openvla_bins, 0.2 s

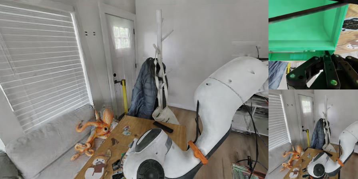R -54 349 570, -26 44 86, -90 21 -38, 4. Camera 578, -6 -93 -36

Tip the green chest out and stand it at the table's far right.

128 125 127 128 128 127 1
